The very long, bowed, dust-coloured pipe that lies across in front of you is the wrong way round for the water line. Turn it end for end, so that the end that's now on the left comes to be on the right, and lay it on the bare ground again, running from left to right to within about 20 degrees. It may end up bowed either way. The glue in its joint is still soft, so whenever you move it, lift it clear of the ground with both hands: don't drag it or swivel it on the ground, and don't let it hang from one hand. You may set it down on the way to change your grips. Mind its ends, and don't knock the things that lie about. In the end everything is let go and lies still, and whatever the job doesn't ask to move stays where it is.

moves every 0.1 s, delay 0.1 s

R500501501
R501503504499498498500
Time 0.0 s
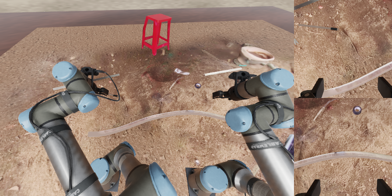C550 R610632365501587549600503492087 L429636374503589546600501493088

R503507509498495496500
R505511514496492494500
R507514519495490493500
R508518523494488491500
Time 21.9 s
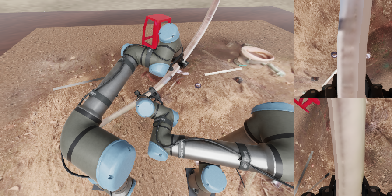C550 R495651379495568573559561447040 L552609411536580548429490570043

R496511498499502502490 L502513494500502502490
R496511498499502503490 L502513494500502502490
R496511497499502503490 L502513494500502502490
R496510497499502502490 L502512494500502502490
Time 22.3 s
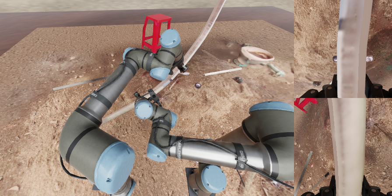C550 R493655379495569572555562445040 L553614408535581547431488571043

R496510497500502502490 L501513494500502502490
R496511498500502502490 L502512494500502502490
R497511498500502502490 L502513494500502503490
R497511498499502502490 L502512494500502502490
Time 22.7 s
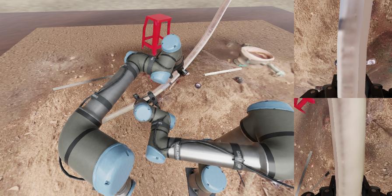C550 R492658378495569572552564443040 L554620406533583545433487573043

R496511497499502502490 L502514494500502502490
R496511497499502502490 L501514494500502502490
R497510498499502502490 L502513494500502502490
R497510498499502502490 L502512494500502502490
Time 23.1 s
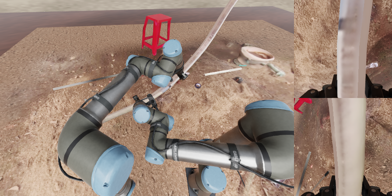C550 R490662377495570572548565441040 L554626404532584543436485575043

R497510498499502503490 L502512494500502502490
R497511497499502503490 L501513494500502502490
R497511497 L501513494500502502490
R497511498499501502490 L501513495500502502490
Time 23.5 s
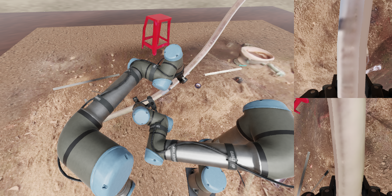C550 R489666376494570571545566439040 L555632402530586542438484577043

R497511498499502502490 L501513495500502502490
R497511498499502502490 L501513494500502502490
R498511497499502502490 L501513494500501502490
R498510497499502502490 L501513494500501502490
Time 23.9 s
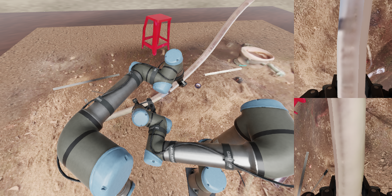C550 R488669375494571571542566438040 L555636400529587541440483578043

R498510497499502502490 L501513495500502502490
R497510498499502502490 L501513495500502502490
R497511498 L501514495500502502490
R497511498499502502490 L501515494499501502490
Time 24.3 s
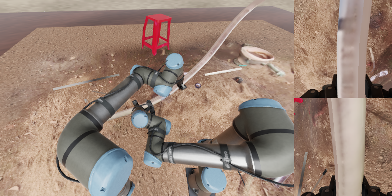C550 R487672374493571570539566436040 L555642398528588540442482580043

R498511497 L502515494499502502490
R498510498499502503490 L502514494499502502490
R498510497499502502490 L502514495499502502490
R498511498499502502490 L501514495499502502490
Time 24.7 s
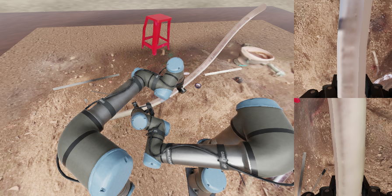C550 R486676374493572569536567435040 L556647396526589537445482581043

R498511497499502502490 L501515495500502502490
R498511498499502502490 L501515494500502502490
R497510497498502502490 L501514494500501502490
R498511498 L501514495499501502490
